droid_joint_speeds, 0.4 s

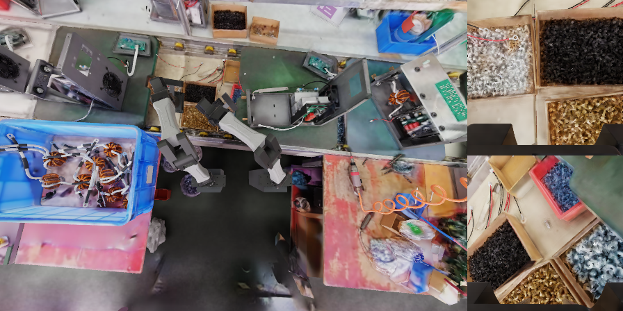R joints 50 125 108 -50 31 93, 376 166 98, 62 -6 -78, -61 -66 -43, 42. L joints 24 110 91 -47 11 29, 392 355 94, 43 -3 -90, -13 -99 -3, 31. Camera 40 84 898, 12 -4 -99, 0 -100 4

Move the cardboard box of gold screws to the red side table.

[-0.01, -0.02, -0.07, 0.07, -0.02, -0.01, 0.43, 0.00, -0.01, -0.01, 0.02, 0.00, 0.00, 0.59]
